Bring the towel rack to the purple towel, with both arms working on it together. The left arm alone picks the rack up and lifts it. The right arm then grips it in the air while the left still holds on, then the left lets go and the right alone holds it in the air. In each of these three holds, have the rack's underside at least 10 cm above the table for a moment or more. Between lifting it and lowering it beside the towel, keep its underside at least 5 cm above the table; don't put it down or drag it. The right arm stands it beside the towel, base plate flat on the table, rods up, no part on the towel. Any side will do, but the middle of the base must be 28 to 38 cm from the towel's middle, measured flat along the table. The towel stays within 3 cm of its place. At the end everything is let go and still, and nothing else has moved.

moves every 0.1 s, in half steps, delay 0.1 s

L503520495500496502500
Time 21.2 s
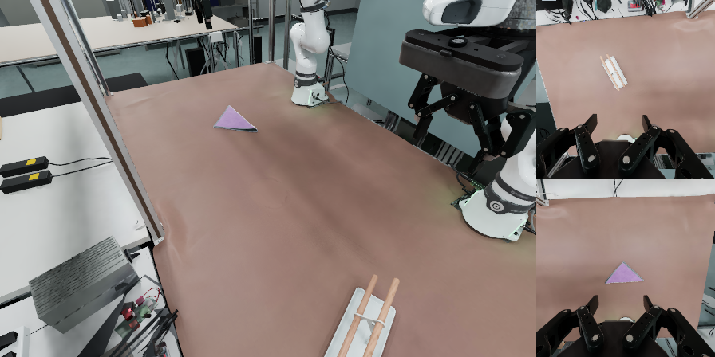C543 R441567547506600507449497586088e538514604 L569561330506600503455500589088e671513378

L505540489501492504500
L508566481500486508500
L515582479502480511500
L520572486502482511500
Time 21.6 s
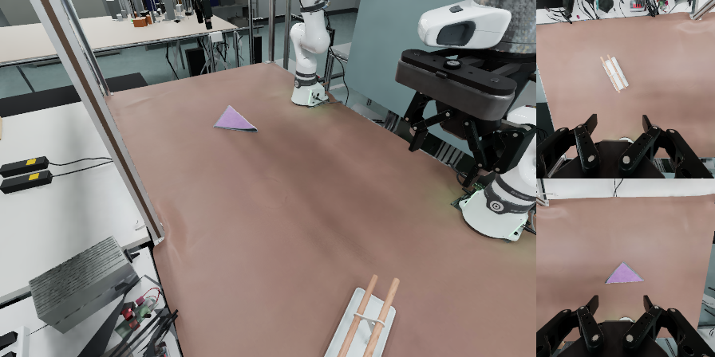C543 R441567547506600507449497586088e538514604 L569568327505600503453500588088e671513378

L525572491503480513500
L524572493503478515500
L524574495503478515500
L524578493503478515500
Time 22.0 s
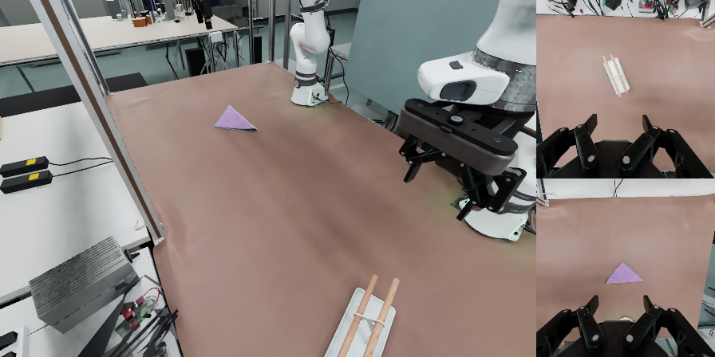C543 R441567547506600507449497586088e538514604 L570581322500600503446498584088e675512379

L524582493503476515500
L520580492503476515500
L520580492503476515500
L518580492503478515500
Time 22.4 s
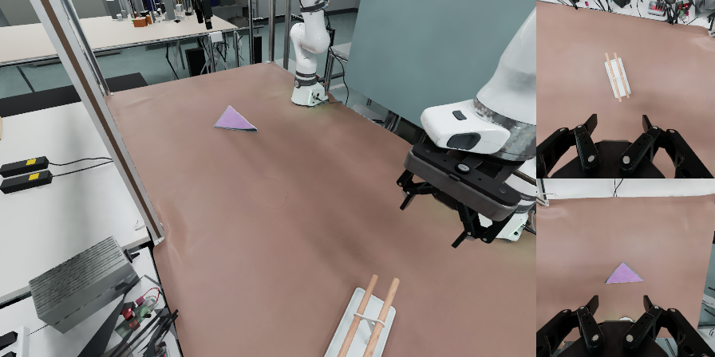C543 R441567547506600507449497586088e538514604 L572595319495600503438494578088e677512380

L516576493503478515500
L514576493503478515500
L514578493503476515500
L512576492501476515500
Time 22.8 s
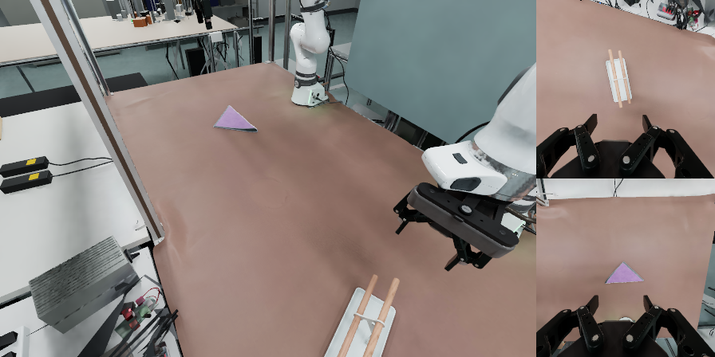C543 R441567547506600507449497586088e538514604 L573608316489599503431490572088e678512380

L509580490501476515500
L504582491503476515500
L500578490503478513500
L498558491504484509500
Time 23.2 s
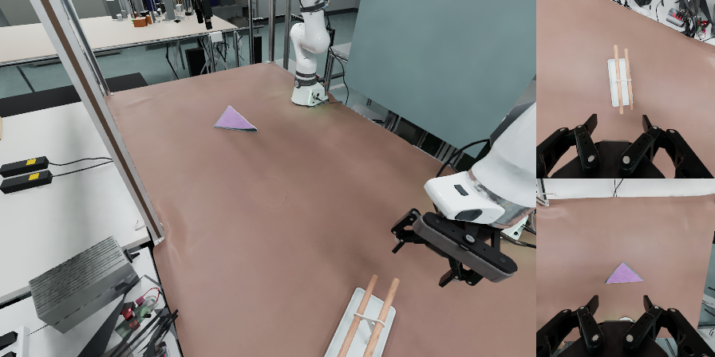C543 R441567547506600507449497586088e538514604 L575621314482598501425486565088e678512379

L494548492503486507500
L489540493503488507500
L489536495503488507500
L490534498503490507500
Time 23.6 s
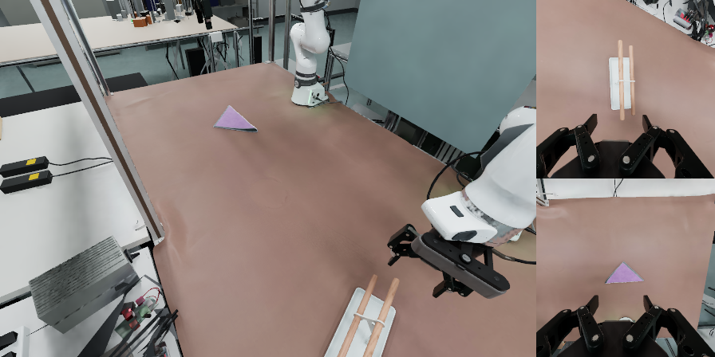C543 R441567547506600507449497586088e538514604 L575630313480598501422483561088e675513377

L492528498501492506500
L492522498501492504500
L492518500501492504500
L492516500501492504500
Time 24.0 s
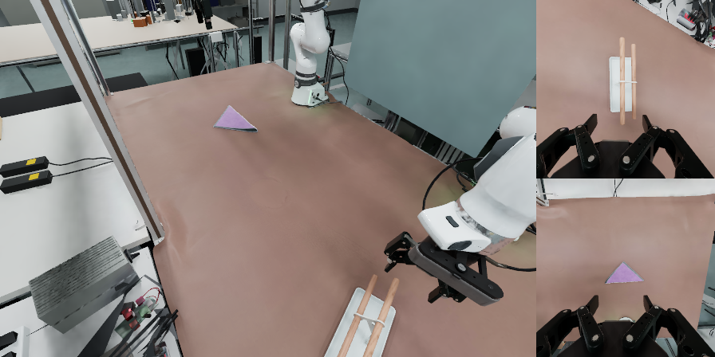C543 R441567547506600507449497586088e538514604 L574634312478598500421483559088e673513375

L490518500503492505500
L491516502503494505500
L491512502501494504500
L493506503
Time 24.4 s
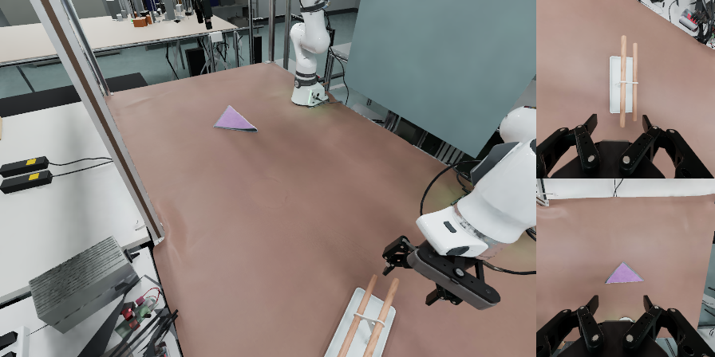C543 R441567547506600507449497586088e538514604 L574637312478597500420482558088e671514374

L493502503
L493498505
L493498505
L493498505
L493498505
L493498505
L495498505
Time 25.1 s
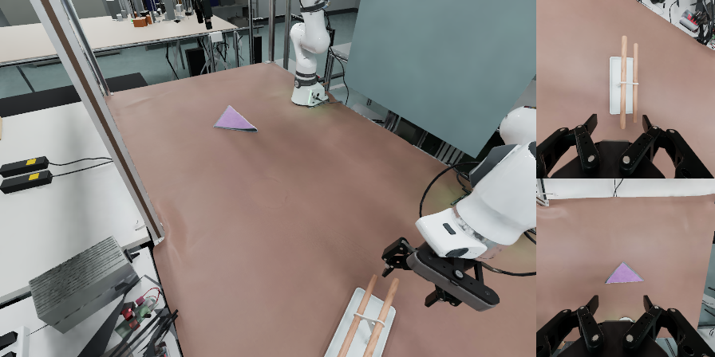C543 R441567547506600507449497586088e538514604 L574637312477597500420481557088e671514374

L497500505
L499500504
hold
hold
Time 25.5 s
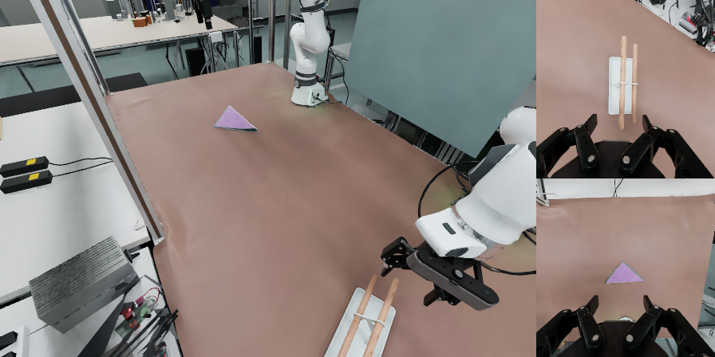C543 R441567547506600507449497586088e538514604 L573637312476597500420481556088e671514374

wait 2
L496518501
L490538500500502500500
L484562498
L481580496500504500500
L479578495
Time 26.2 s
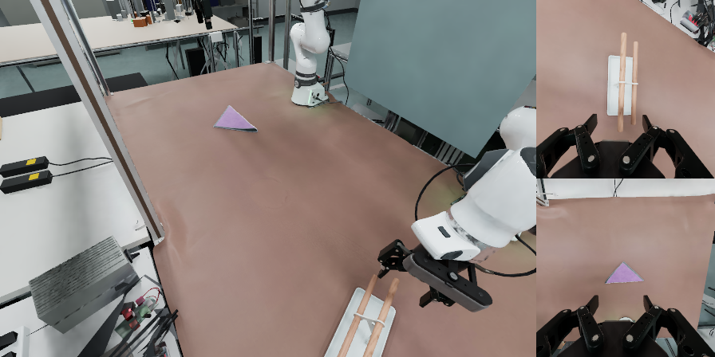C543 R441567547506600507449497586088e538514604 L572642313476597499419480555088e668515373

L481568496500506498500
L482542496500506500500
L485518494500506500500
L485502494500508502460
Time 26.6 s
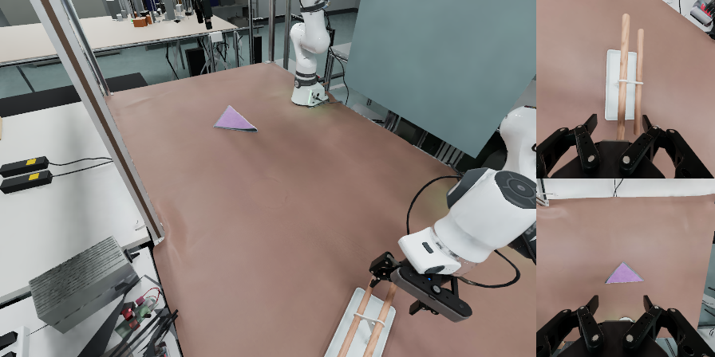C543 R441567547506600507449497586088e538514604 L571652313477597499419481555088e662518369

L487494495500508502460
L489494495500506500460
L491496496502506500460
L491498496502506500460
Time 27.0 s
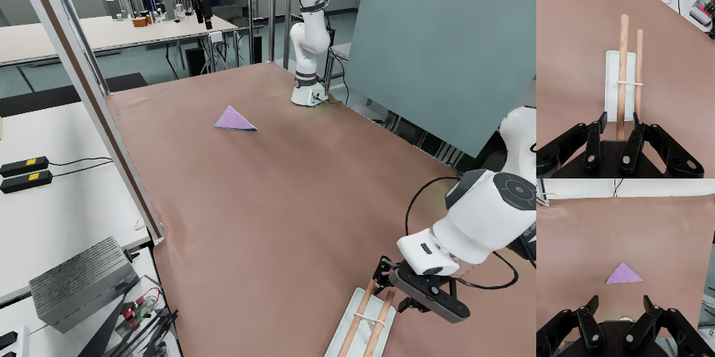C543 R441567547506600507449497586088e538514604 L570652312476597499419481555051e662518369

L493498496502506500460
L493498496500506500467
L493498496500506500483
L493498496500506500485
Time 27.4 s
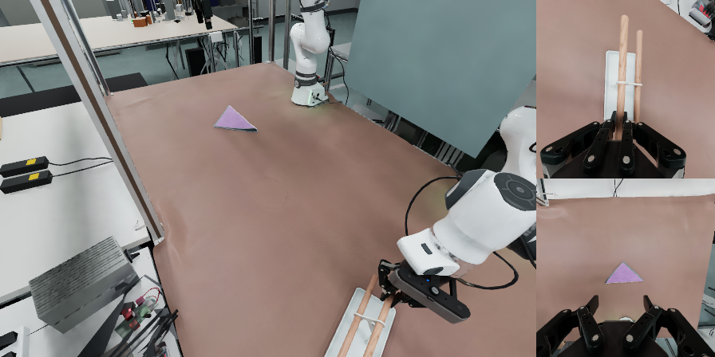C543 R441567547506600507449497586088e538514604 L570652312476597499419480555016e662518369

L493498496500506500485
L493498496500506500485
L493498496500506500490
L493498496
L495498497
L497498497
